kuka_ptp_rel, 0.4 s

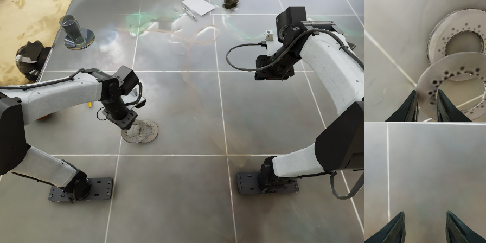R joints 0 83 74 -62 0 0, 318 -310 187, 33 0 -94, 0 -100 0, 45. L joints -32 90 54 -54 0 5, 217 174 60, 1 0 -100, -60 -80 0, 23. Camera -111 -19 708, 46 -2 -89, -4 -100 0

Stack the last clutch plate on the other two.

R: GRIP(44.5)
L: PTP_REL {A1 -2.34, A2 5.37, A3 1.64, A4 3.67, A5 0.00, A6 -2.32}
L: GRIP(16.7)
